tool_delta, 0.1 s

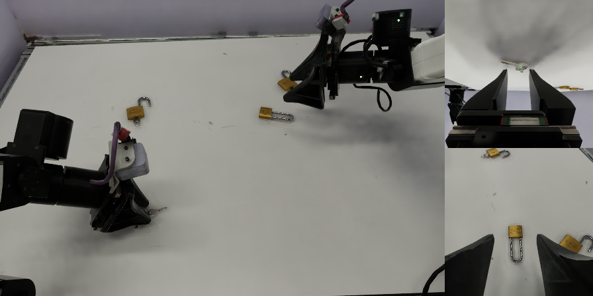R 130 441 534, -93 24 29, 30 -1 96, 57. L -147 511 297, 79 57 21, -27 1 96, 32. Camera 535, -2 76 65, 100 2 0

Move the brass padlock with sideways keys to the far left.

R500500500500500500501 L461521493495491520526
